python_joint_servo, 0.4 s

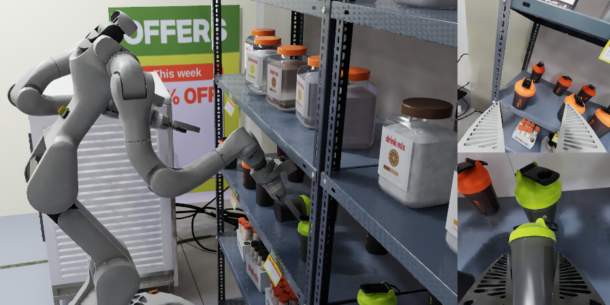R joints -51 -16 3 -117 70 -74 -54, 542 -239 36, 58 1 -81, -11 -99 -9, 87. L joints 127 -17 -9 -163 -16 23 -13, 329 264 207, 92 1 -40, 13 -95 29, 118. Camera -292 -1707 862, 35 87 -34, 93 -37 0
right.servo_j([-0.885, -0.275, 0.051, -2.041, 1.219, -1.289, -0.941])
right.gripper.move(0.087)
left.servo_j([2.209, -0.291, -0.161, -2.849, -0.286, 0.409, -0.223])
left.gripper.move(0.118)

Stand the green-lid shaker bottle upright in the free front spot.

right.servo_j([-1.087, -0.339, 0.101, -2.280, 1.212, -1.199, -0.890])
right.gripper.move(0.082)
